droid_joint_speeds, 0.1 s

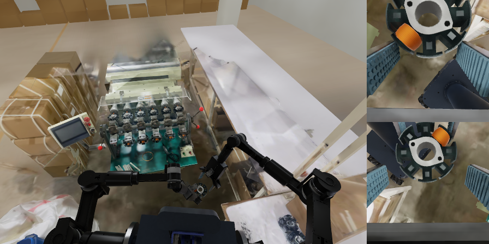R joints -2 67 -67 113 87 -87, 383 -101 254, -27 32 -91, 77 64 0, 84. L joints 1 79 -96 106 -70 143, 336 -47 222, 27 -32 -91, -77 -64 -1, 65. Camera -83 11 1297, 68 4 -73, 7 -100 1

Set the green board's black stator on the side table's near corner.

[0.00, 0.02, 0.01, 0.00, 0.00, 0.03, 0.00, 0.00, 0.00, 0.00, 0.00, 0.00, 0.00, 0.70]
